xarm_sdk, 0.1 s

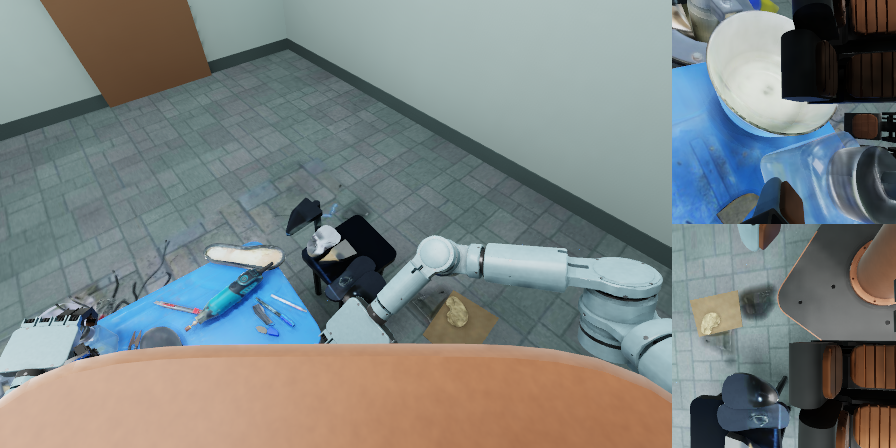R 219 -78 149, 26 -52 -82, 8 -83 55, 109, tips -76 -54 120, -108 -177 112, -83 -189 108, -14 -81 61, 6 -92 53. L 275 617 71, -5 21 -98, 85 53 7, 50, tips -71 75 107, -82 140 115, -56 144 113, -12 82 61, 8 92 52. Base. Camera 60 1 814, 61 0 -79, 0 -100 0
right.set_servo_cartesian([218.7, -78.4, 149.3, 146.1, -9.9, 12.3])
right.set_gripper_position(637)
right.move_thumb(-76.3, -54.2, 120.0)
right.move_index(-108.4, -177.4, 111.7)
right.move_middle(-83.3, -188.7, 108.3)
right.move_ring(-14.1, -81.4, 61.1)
right.move_little(5.5, -91.8, 53.1)
left.set_servo_cartesian([274.7, 616.7, 71.4, 175.7, -11.8, 122.8])
left.set_gripper_position(291)
left.move_thumb(-71.3, 74.6, 106.9)
left.move_index(-82.4, 139.6, 115.0)
left.move_middle(-56.4, 144.4, 112.7)
left.move_ring(-12.1, 82.4, 61.0)
left.move_little(8.2, 91.6, 51.8)
base.move(0.0, 0.0, 0.0)

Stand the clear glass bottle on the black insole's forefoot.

right.set_servo_cartesian([218.8, -78.5, 149.1, 146.1, -9.8, 12.3])
right.set_gripper_position(642)
right.move_index(-108.0, -176.8, 112.0)
right.move_middle(-83.2, -188.5, 108.4)
right.move_ring(-14.1, -81.7, 61.7)
right.move_little(5.5, -91.7, 52.8)
left.set_servo_cartesian([274.9, 616.7, 71.6, 175.7, -11.8, 122.8])
left.set_gripper_position(173)
left.move_index(-82.4, 139.4, 115.0)
left.move_ring(-12.1, 82.5, 61.1)
left.move_little(8.2, 91.6, 51.9)
